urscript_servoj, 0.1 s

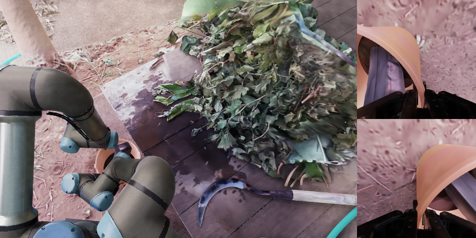R joints 152 -21 77 -133 -115 141, 283 280 -267, 27 -39 -88, 94 29 16, 8. L joints 92 -30 116 -172 -116 74, 468 336 -257, -6 -44 -90, 94 29 -20, 7. Camera 12 14 949, 47 1 -88, 8 -100 3
servoj([2.6575, -0.3590, 1.3420, -2.3176, -2.0057, 2.4626]) # right
rq_move(233) # right
servoj([1.6074, -0.5167, 2.0270, -2.9974, -2.0316, 1.2996]) # left
rq_move(233) # left

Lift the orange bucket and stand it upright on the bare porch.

servoj([2.6766, -0.3805, 1.2795, -2.2376, -2.0022, 2.4842]) # right
rq_move(254) # right
servoj([1.6588, -0.5768, 2.0337, -2.9017, -2.0286, 1.3460]) # left
rq_move(255) # left
